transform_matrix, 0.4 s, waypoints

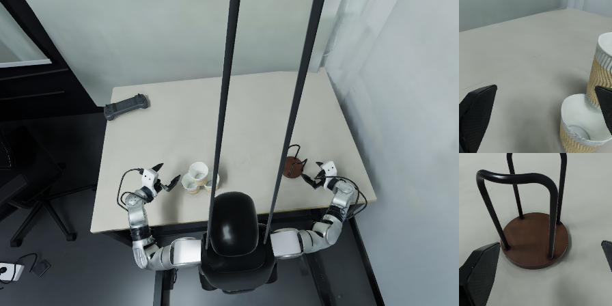R 311 -333 77, 79 49 -37, 51 -86 -3, 82. L 317 221 160, 76 -62 -20, -63 -77 1, 81. Camera -131 16 1049, 49 -2 -87, -8 -100 -2
right matrix: 0.334 0.514 0.791 0.311 0.164 -0.857 0.488 -0.333 0.928 -0.033 -0.370 0.077; gripper: 0.082
left matrix: 0.162 -0.635 0.756 0.317 -0.121 -0.773 -0.623 0.221 0.979 0.009 -0.202 0.160; gripper: 0.081

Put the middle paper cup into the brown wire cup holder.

right matrix: 0.188 0.733 0.654 0.252 0.163 -0.680 0.715 -0.267 0.969 -0.028 -0.247 0.098
left matrix: 0.161 -0.636 0.755 0.316 -0.120 -0.772 -0.624 0.220 0.980 0.010 -0.201 0.159; gripper: 0.082
